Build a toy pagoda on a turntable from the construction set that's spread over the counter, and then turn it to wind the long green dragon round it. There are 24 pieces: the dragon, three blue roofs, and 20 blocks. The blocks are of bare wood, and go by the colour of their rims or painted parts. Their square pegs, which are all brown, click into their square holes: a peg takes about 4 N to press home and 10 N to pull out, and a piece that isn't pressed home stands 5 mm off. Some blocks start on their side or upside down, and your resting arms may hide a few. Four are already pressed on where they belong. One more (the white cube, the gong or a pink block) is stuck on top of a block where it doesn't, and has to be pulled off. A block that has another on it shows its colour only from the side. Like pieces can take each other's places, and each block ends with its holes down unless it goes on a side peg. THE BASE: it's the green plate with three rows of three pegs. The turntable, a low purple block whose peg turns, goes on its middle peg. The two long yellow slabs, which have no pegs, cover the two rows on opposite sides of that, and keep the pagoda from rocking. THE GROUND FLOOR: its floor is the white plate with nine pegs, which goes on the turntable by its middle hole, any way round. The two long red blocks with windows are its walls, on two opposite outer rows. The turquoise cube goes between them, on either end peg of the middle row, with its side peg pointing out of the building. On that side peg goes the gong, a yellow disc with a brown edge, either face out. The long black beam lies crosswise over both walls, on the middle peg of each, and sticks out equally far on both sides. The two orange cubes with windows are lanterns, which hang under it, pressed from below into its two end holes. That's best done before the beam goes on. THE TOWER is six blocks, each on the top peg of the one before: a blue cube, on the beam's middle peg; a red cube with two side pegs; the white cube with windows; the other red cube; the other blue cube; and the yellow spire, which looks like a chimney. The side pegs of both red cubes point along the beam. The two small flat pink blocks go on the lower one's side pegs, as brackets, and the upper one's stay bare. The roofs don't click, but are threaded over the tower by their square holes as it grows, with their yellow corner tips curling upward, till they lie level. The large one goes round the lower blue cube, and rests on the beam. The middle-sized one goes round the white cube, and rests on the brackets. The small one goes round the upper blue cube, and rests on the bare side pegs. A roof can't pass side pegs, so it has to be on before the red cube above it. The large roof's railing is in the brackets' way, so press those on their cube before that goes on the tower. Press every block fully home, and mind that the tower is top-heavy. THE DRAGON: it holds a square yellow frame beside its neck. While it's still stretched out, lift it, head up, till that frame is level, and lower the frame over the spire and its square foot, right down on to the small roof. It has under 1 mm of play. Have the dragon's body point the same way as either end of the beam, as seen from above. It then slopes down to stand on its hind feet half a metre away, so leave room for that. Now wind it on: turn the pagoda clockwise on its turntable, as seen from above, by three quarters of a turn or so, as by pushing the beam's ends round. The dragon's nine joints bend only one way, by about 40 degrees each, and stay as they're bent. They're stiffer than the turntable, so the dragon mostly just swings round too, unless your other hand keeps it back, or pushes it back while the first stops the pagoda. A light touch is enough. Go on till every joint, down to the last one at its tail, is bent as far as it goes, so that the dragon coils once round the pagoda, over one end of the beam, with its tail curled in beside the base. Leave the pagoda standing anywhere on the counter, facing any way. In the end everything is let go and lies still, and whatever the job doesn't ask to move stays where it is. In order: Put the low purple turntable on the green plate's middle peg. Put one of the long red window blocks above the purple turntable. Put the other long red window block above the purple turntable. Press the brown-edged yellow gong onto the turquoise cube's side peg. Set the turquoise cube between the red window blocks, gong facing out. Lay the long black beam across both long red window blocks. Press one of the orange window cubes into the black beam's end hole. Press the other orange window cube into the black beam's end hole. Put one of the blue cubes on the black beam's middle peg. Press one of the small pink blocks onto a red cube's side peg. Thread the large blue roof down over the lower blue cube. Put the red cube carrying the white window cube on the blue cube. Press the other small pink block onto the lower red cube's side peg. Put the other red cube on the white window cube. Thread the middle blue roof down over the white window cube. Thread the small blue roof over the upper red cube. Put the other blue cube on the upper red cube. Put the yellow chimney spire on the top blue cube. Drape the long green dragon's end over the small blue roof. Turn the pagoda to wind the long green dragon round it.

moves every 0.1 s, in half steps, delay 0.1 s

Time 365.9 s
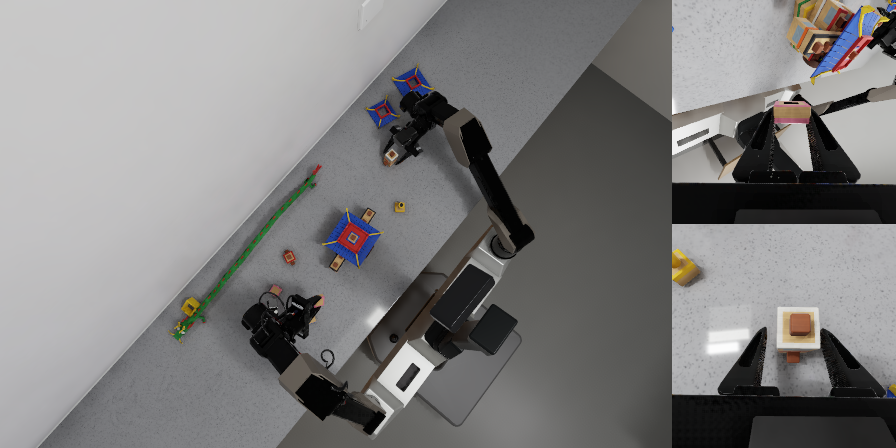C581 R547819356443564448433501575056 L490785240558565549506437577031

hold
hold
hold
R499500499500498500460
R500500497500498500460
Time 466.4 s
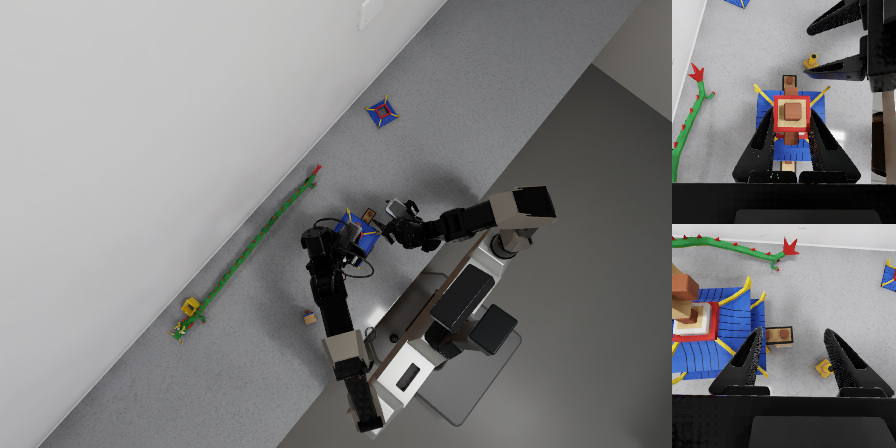C581 R533780306439560551564500577065 L515770288543566562583499444031

R520524571501510501500
R516522566503510503500 L501496501
R516524572503510503500
R517526576501508501500
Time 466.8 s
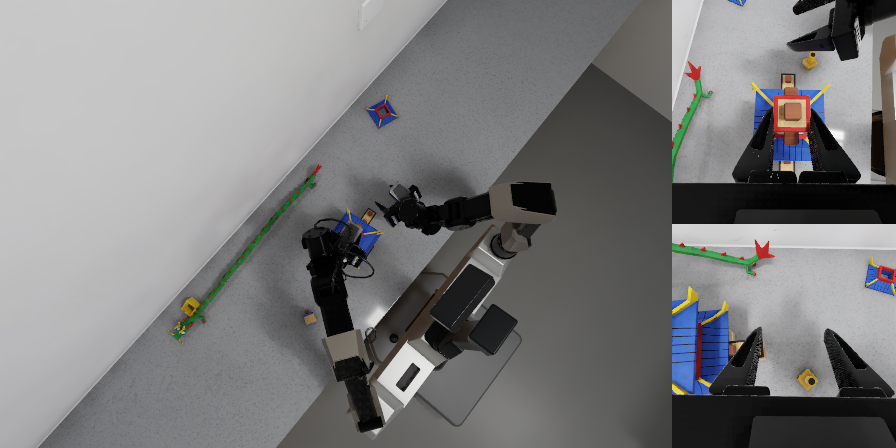C581 R536784319441559555568500573065 L516770287543565562583499444031

R520534600503512503500
R521544620504516502500
R523552635503518500500
R522554639504516502500
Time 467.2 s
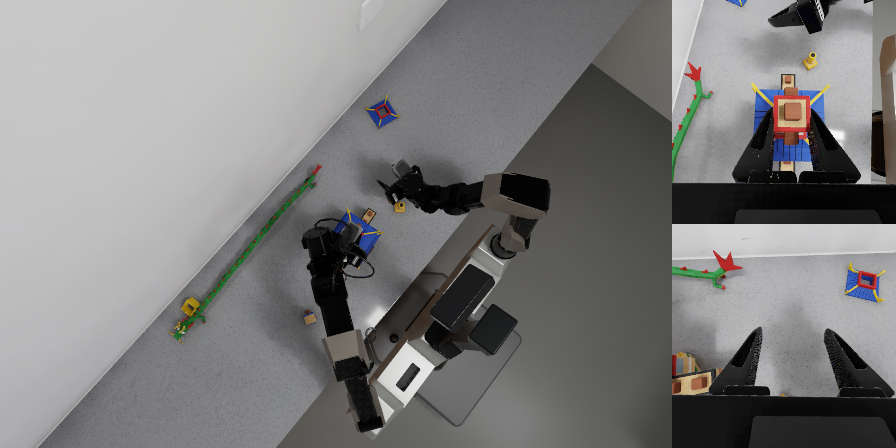C581 R539792341444556561573500568065 L516770287543565562583500444031

R519550641505518503500
R520552640504518502500
R516552638503516503500
R514546643504516504500
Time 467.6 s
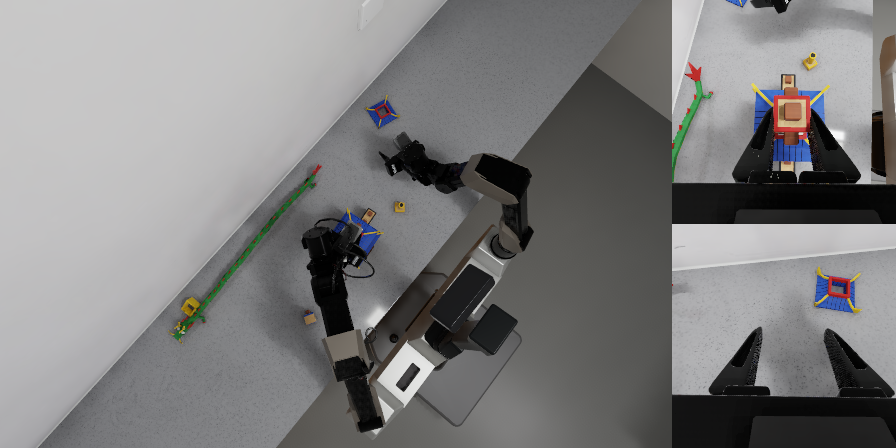C581 R543802367449554567580500560065 L516770288543565562583500444031

R513546638504516502500
R512544634504516502500
R509534607504512504500
R509528586503510503500
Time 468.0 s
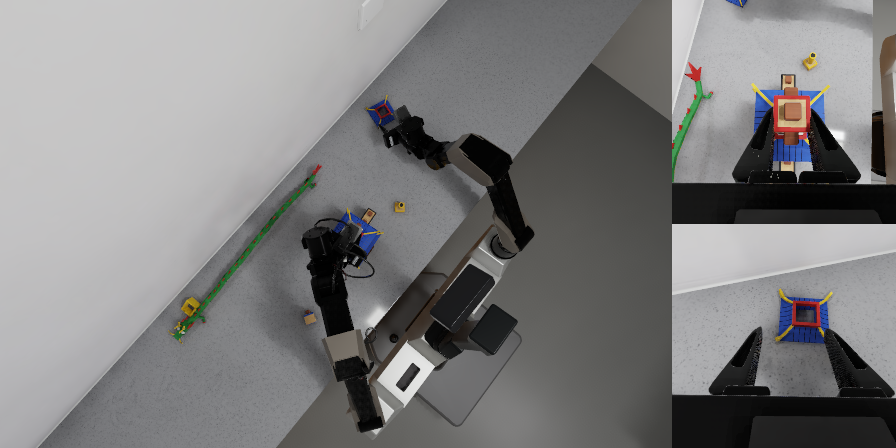C581 R544810392455551573585501552065 L516770288543565562583500444031

R506514546
R500500518
R498496504
hold
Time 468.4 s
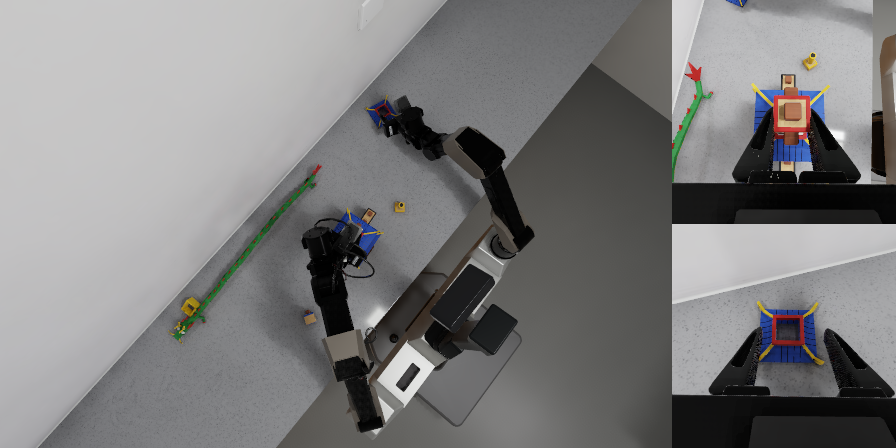C581 R545812398456551574587501550065 L516770288543565562583500444031

hold
L497504497
L496510493503500497490
L498514491
L496512490
L495508497
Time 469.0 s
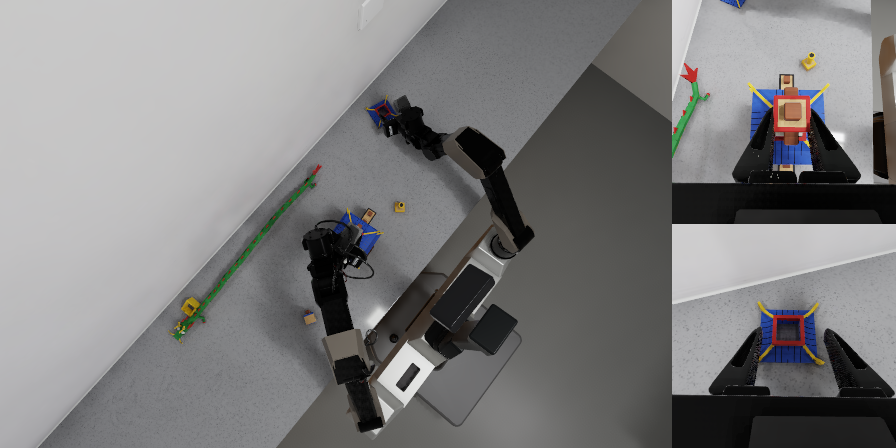C581 R545812398456550574586501550065 L516772287544563564582500443031

L496508501
L499506499
L500506494
L498506491
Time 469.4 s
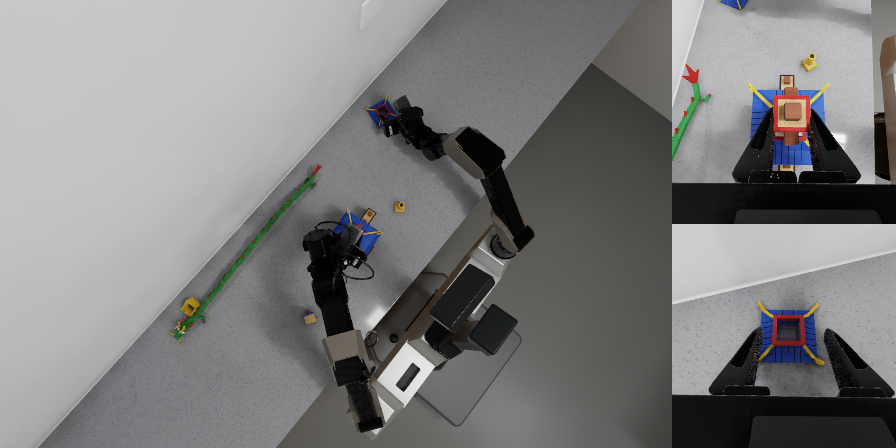C581 R545812398456550574586501550065 L516772287544563564582501443031

L492506491
L490506495
L487506501
L493506501
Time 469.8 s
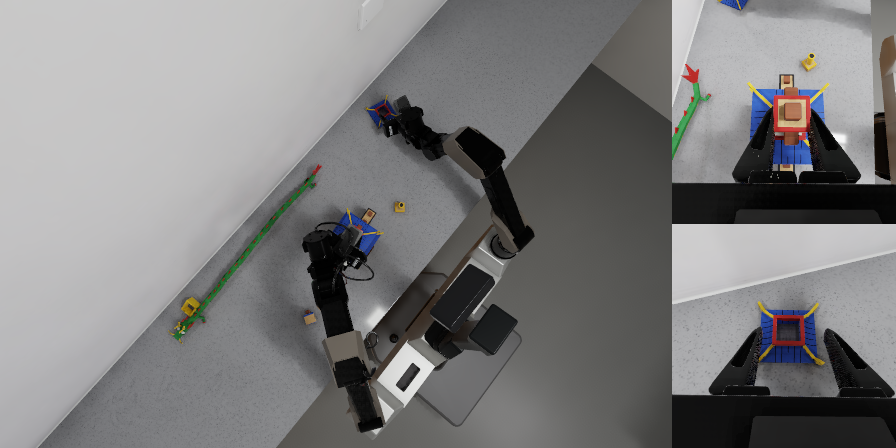C581 R545812398456550574586501550065 L516772287545563564582500443031

L497510500
L499508499
L497508497
L496506498
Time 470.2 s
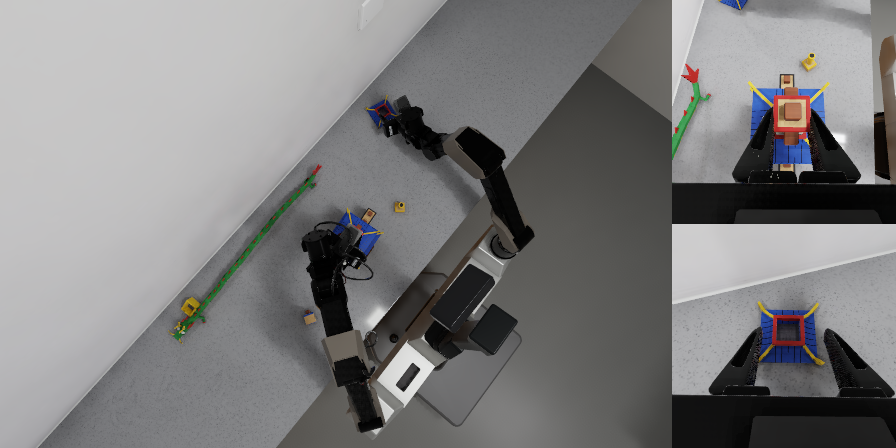C581 R545812398456550574586501550065 L516772287544563564582500443031

L496506498
L496506498
L497508497
L496508498
L496506498
L496506498
L496506498
L496506498
L496506498
L499506499
L499506499
L495506497497498500490
L492506497
L494506500
L497504505
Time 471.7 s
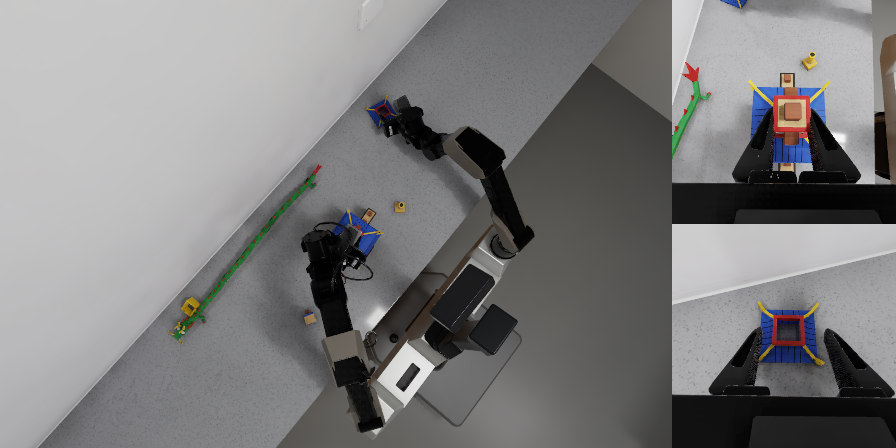C581 R545812398456550574586501550065 L516773287544564563582500443031

L501500504
L506498500
L504498496
L500496492
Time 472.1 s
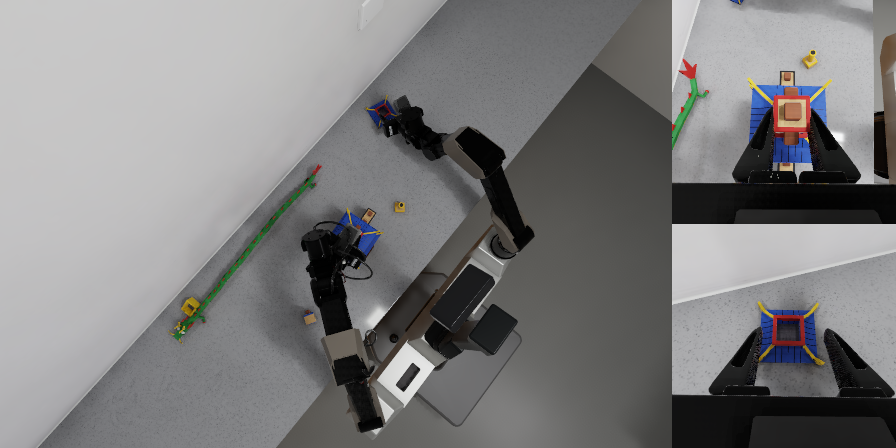C581 R545812398456550574586501550065 L516774287544564563582499443031

L499496496
L497496500
L499496501
hold
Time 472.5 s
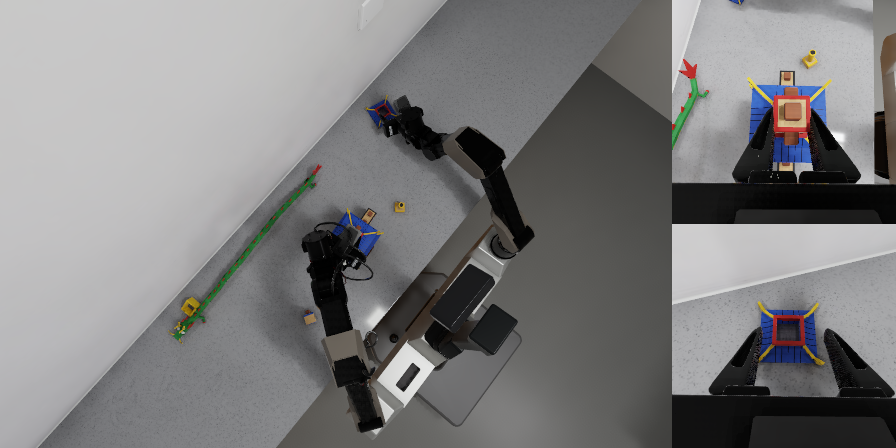C581 R545812398456550574586501550065 L516774286544564563582499443031

hold
hold
L499512499497498500490
L499524496494498500490
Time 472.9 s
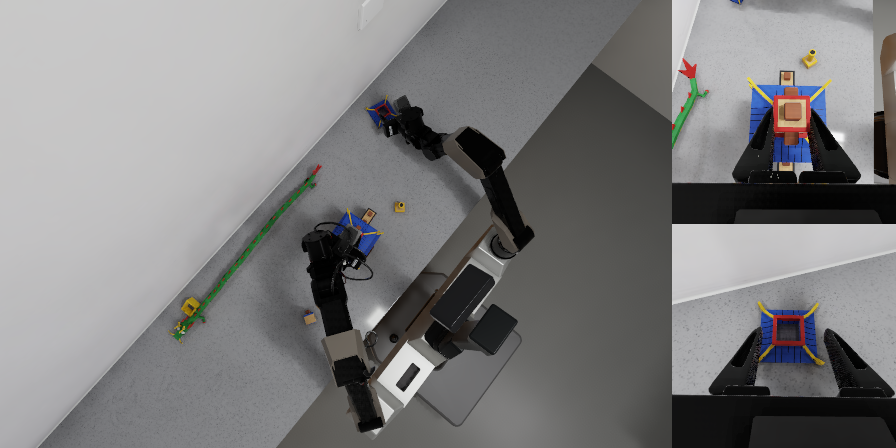C581 R545812398456550574586501550065 L516774287544564563583499444031

L500534494493498501490
L499544493490496501490
L499538493490496501490
L499534493490498501490
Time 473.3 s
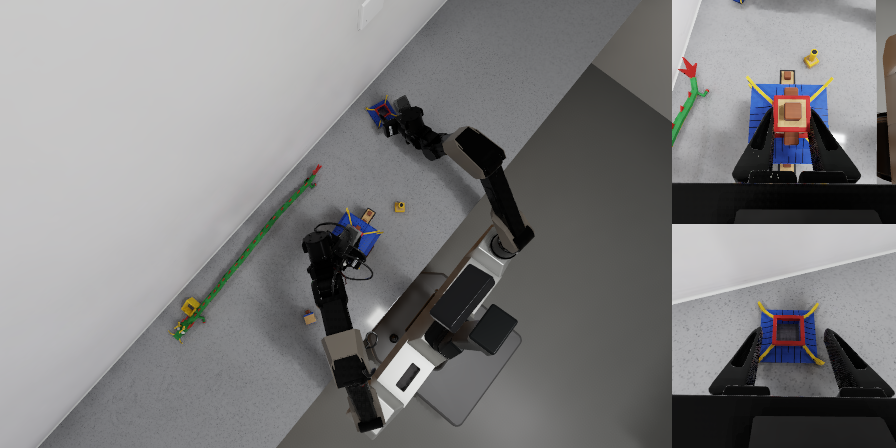C581 R545812398456550574586501550065 L516775287543563564583500444031

L499534493490498501490
L499534493489498499490
L499512499496500501490
L500492503501502501490
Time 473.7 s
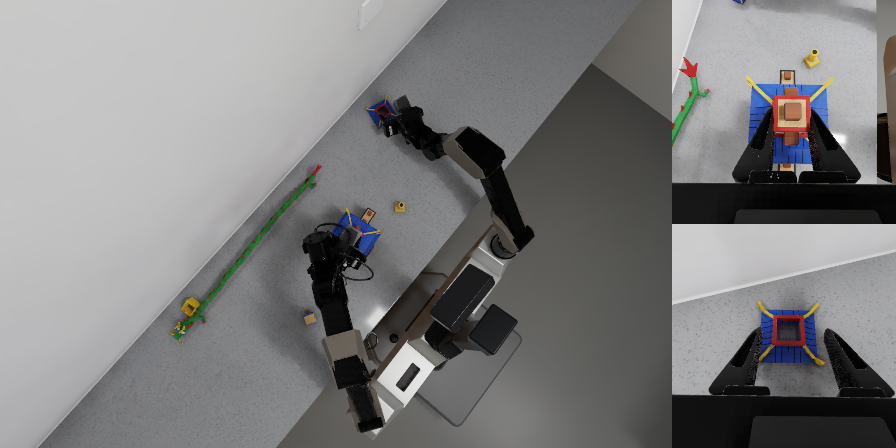C581 R545812398456550574586501550065 L516775286543564564583500445031

L500494503
hold
hold
hold
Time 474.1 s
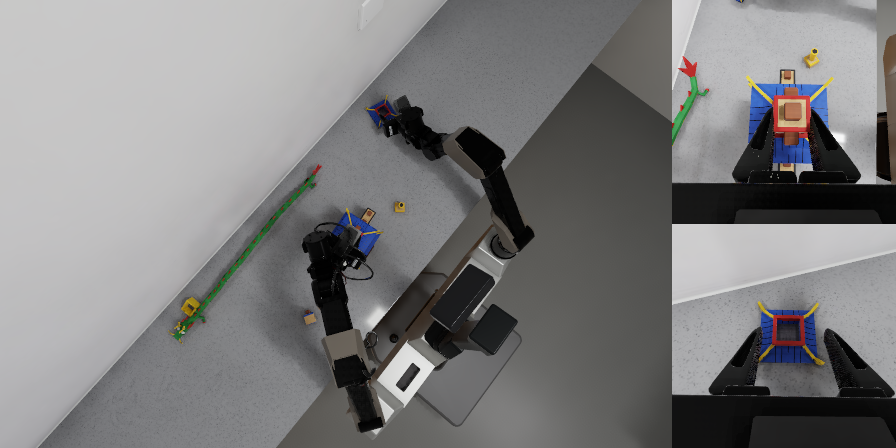C581 R545812398456550574586501550065 L516775287543564564583500444031

R500502500
L501500501
L500500503500498500515
L500500503500498500515
L499500501500500500513
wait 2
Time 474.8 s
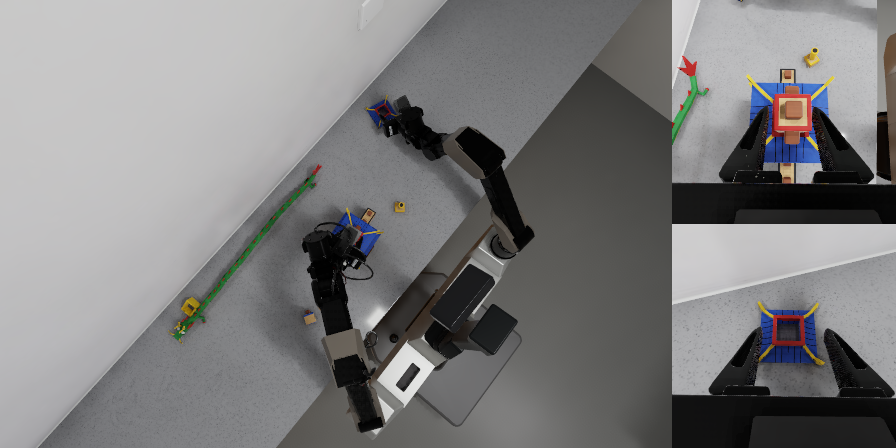C581 R545812398456550574586501550065 L515775287543564563583499444045

hold
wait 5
L495480491
L490462482
L478448469499496501500
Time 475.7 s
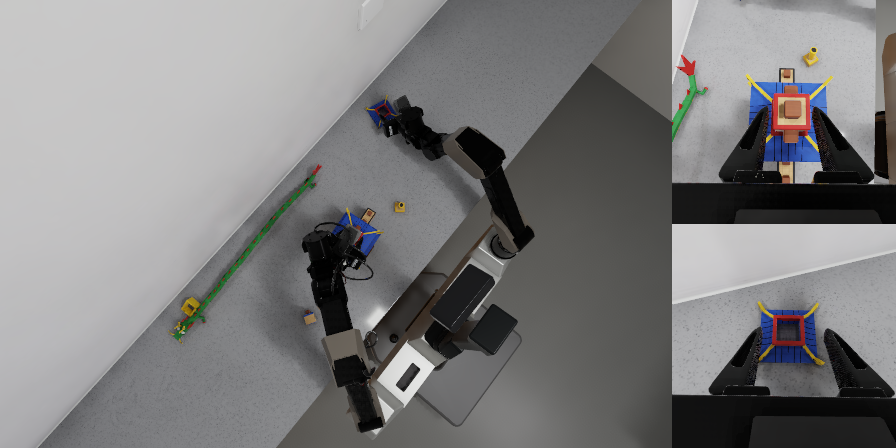C581 R545812398456550574586501550065 L515773285543565562583498444045

L468440461497494503500
L467472457487488503510
L470508460480484504510
L472536453473480503506
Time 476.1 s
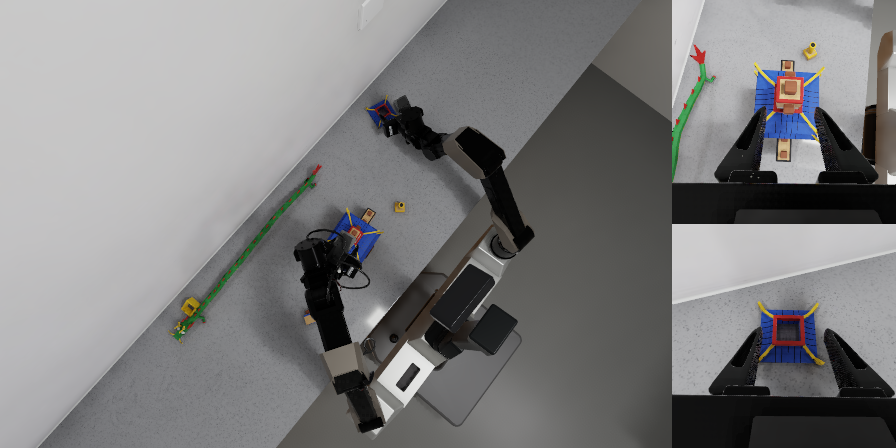C581 R545812398456550574586501550065 L510768278538570560586497450054

L470546449467478502500
L465548440463476503500
L464550436461474505500
L462558430457472503500
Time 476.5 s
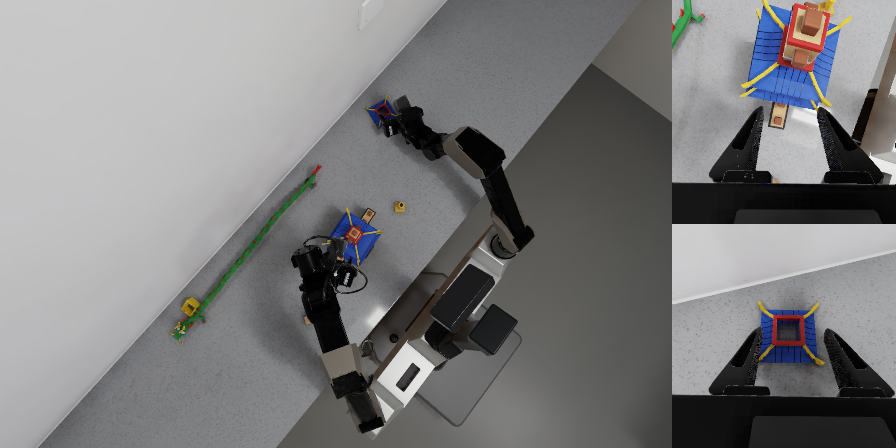C581 R545812398456550574586501550065 L505776269528583548593489464055

L460562425454470503500
L458564425453468504500
L458568425452470503500
L459570424452470503500
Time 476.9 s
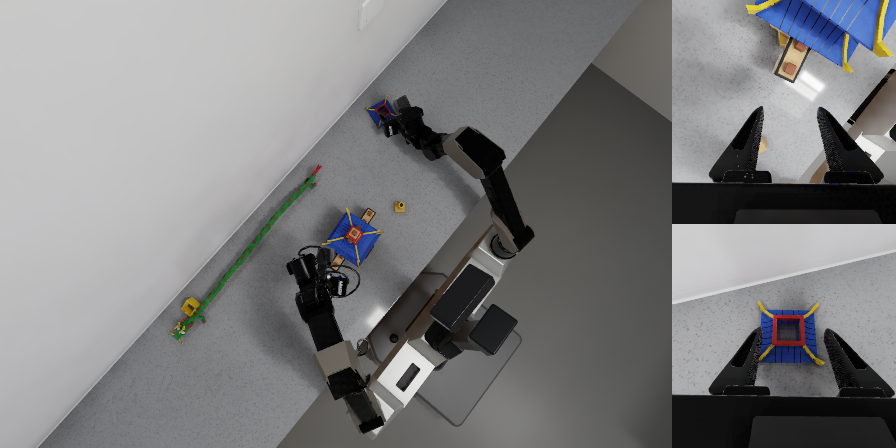C581 R545812398456550574586501550065 L496789253516596522599485491055

L458572422450468504500
L459572421450468504500
L459572424449468503500
L462568427453470502500
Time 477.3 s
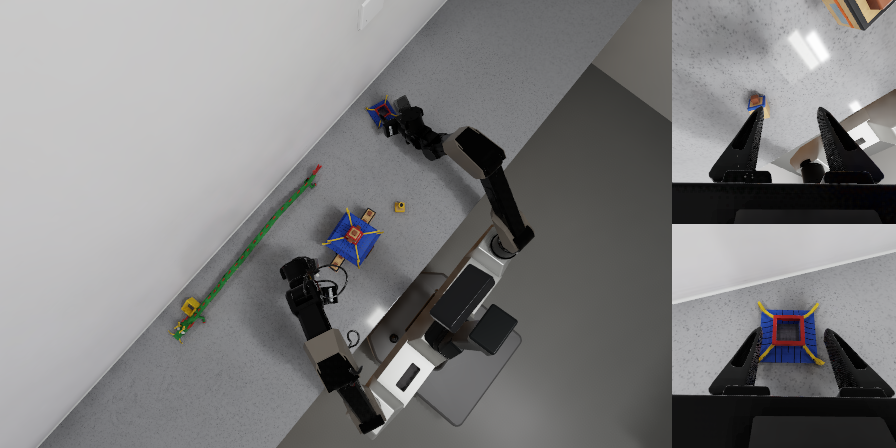C581 R545812398456550574586501550065 L488802239510599493598491517055

L464566433456472502500
L472554442463478501500
L479544452470482500500
L488526471483490499500
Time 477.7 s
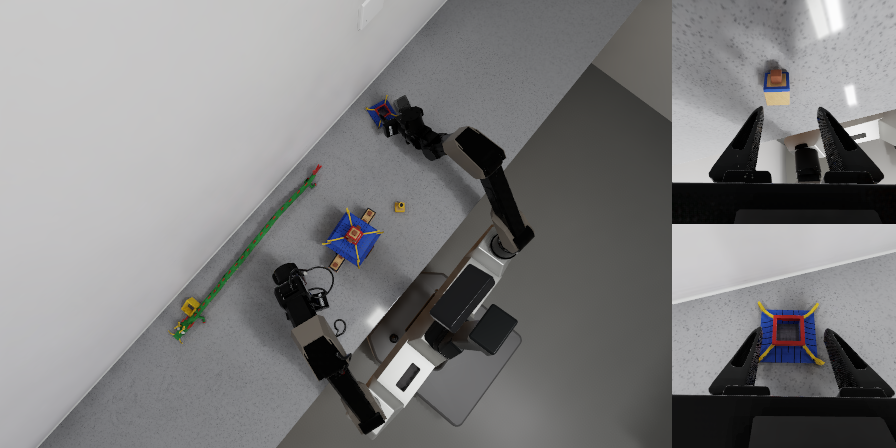C581 R545812398456550574586501550065 L482811228511595471594499534055

L495512486493496498500
L498504494
L499500496
hold
